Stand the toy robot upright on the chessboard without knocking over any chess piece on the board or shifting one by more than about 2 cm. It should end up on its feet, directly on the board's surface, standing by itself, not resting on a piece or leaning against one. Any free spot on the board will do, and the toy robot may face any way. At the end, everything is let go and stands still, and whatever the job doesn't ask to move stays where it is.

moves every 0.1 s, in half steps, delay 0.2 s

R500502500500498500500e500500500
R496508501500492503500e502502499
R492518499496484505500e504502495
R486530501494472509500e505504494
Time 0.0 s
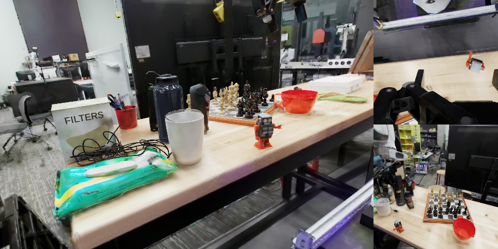C518 R564494384528595488410522461088e627435308

R480540500492462513500e507506490
R476550498492452519500e511508484
R475558497491446522500e513512480
R475562494493440523500e516514475
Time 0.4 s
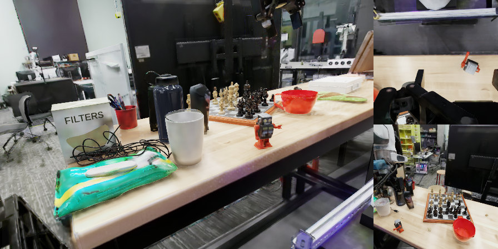C518 R562498384527596489416517449088e627435308

R477566493493434523500e518518471
R478568494495430524500e521520469
R480570493497428525500e522520466
R481570495498428524500e525522466
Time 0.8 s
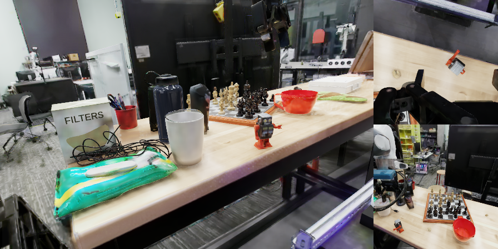C518 R557508384519598491437505423088e628436307

R485568494501430524500e525522466
R488564497503432523500e525524466
R490560497504434522500e525524466
R493556498505438519500e523524467
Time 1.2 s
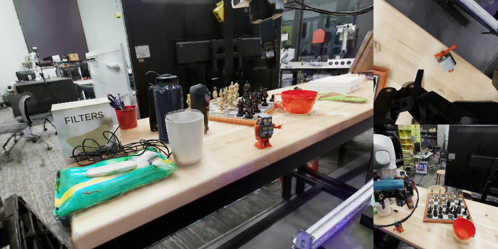C518 R554518384512599493464498407088e630438305

R494550499506444518500e520522470
R496544498506450515500e519520473
R497534500506458515500e518520474
R497526500507466512500e516518478
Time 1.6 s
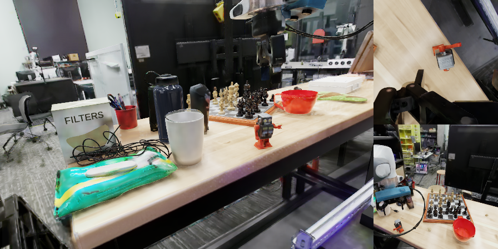C518 R553527384505600497496497400088e632439302

R497516500506476511500e514516479
R497506500505486506500e510514483
R497500500504492505500
R496498501504494505500
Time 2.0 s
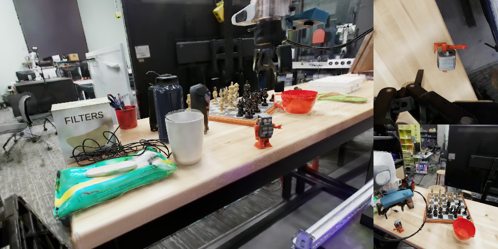C518 R553531384502600498510498400088e634440301

R496498501504496505500
R496498501504496505500
hold
hold
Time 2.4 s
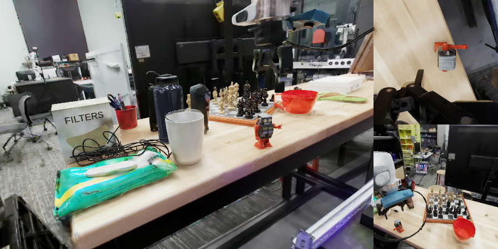C518 R553531384501600499511499401088e634441300

hold
hold
hold
hold
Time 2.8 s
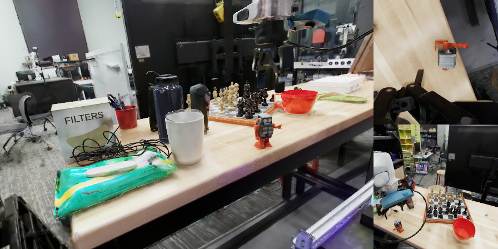C518 R552531384500600500513500401088e635442299

hold
hold
R495518504497500500467
R491534504497500500467
R488550507499500498469
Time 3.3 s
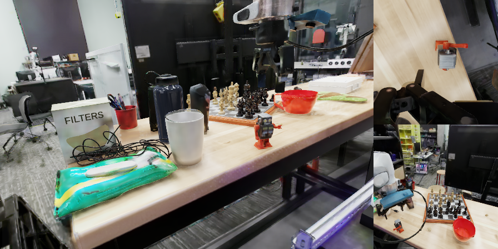C518 R552531384500600501513501401087e635442299

R488560507499498498479
R486564505498498497489
R488560504
R490546503
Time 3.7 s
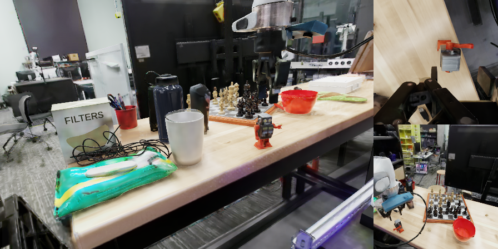C518 R551537385499600502513502401055e633440301

R491538502
R493532500
R493530500
R494526499
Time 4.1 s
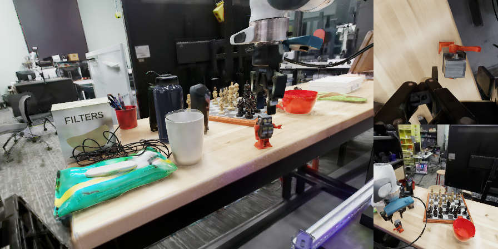C518 R551544385500600501513501401055e630438304

R494526499
R494524499
R494526499
R494522499
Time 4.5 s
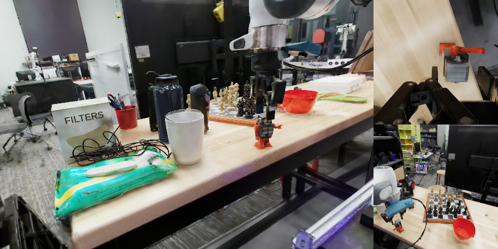C518 R550547386500600501513501401055e628437306

R496516498
R496510498
R494506499
R494504499
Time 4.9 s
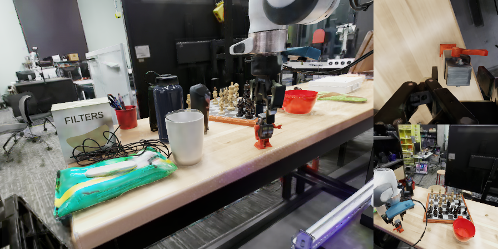C518 R550549386500600501513501401055e628436307

R494504499
R494504499
R494502499
R494500499
R494498499
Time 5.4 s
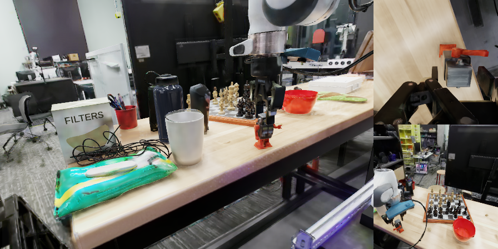C518 R550550386500600501513501401055e627436308

R496496501
hold
hold
hold
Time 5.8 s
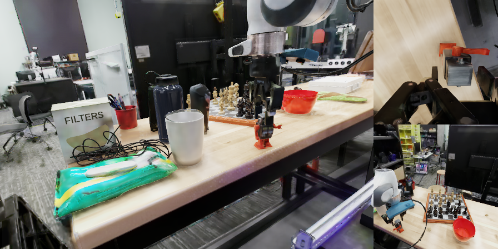C518 R550550386500600500513500401055e626435309

hold
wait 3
R503500498500500500460
R503500498500500500460
R503500498500500500460
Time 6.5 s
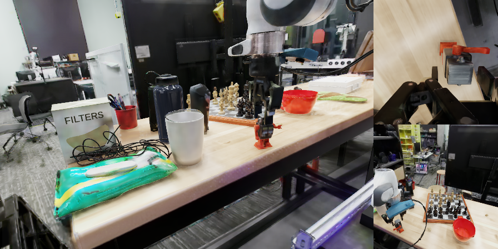C518 R549550386500600500514500401052e626435309

R503500498500500500460
R503500498500500500468
R503498498500500500471
R503476498500500500471
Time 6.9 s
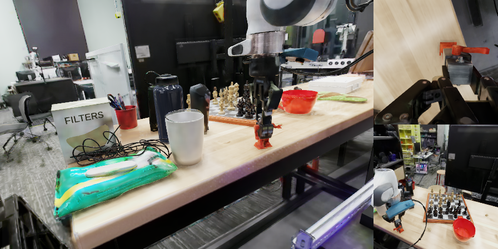C518 R549550386500600500514500401030e627435308

R503454498500500500471
R502408499
R501368502
R502342506
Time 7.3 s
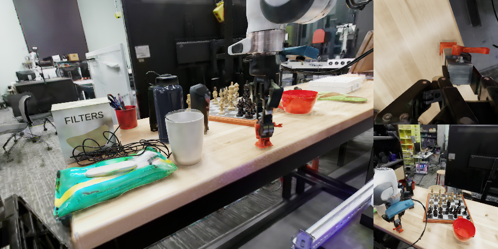C518 R549546385501600499513499401030e628436307

R507332510
R511340532
R515352554
R515394579
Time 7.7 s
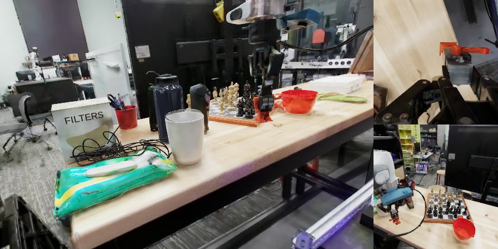C518 R548524384499600499514499401030e632440302

R514432598
R513462606
R508484584495500494490
R505494586495506494490
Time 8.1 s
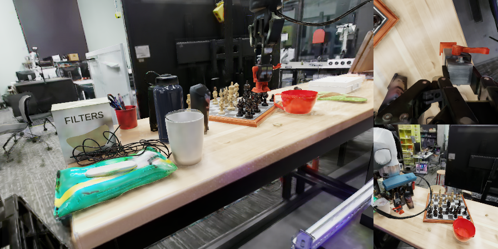C518 R550510395497600502513502401030e631439303

R503498593498510494490
R503498606499512496490
R500498590500510497490
R500500596502510499490
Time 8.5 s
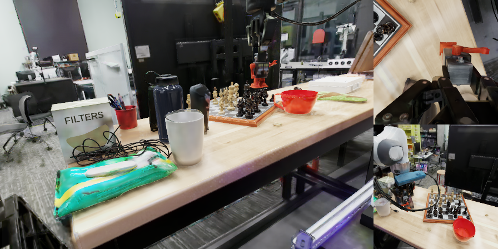C518 R552510405499600499509499400030e625434310

R499500601503512498490
R500500613503514498490
R499500591503512498490
R498500597502512496490
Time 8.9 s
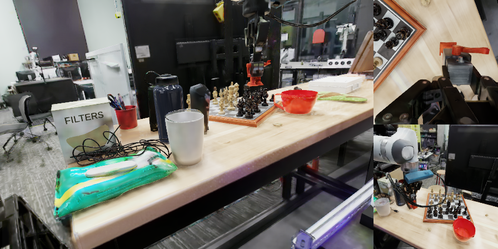C518 R553510416499600499503499400030e620431318

R497502602502514496490
R499500614503516498490
R498500594503514498490
R499502598503516498490
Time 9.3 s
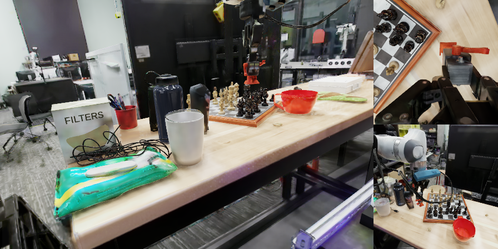C518 R553510426499600499499499400030e616429325

R499502601504516495490
R500502613505518496490
R498502594503514498490
R499504598503516498490
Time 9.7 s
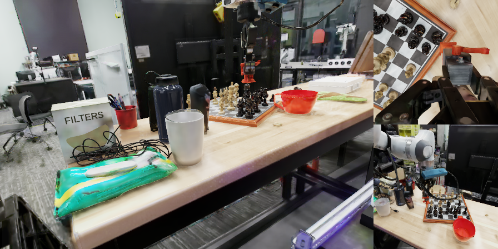C518 R554510439499600499492499400030e612428335

R499504604502516496490
R499502614504518495490
R498502594502514496490
R498504597502516496490
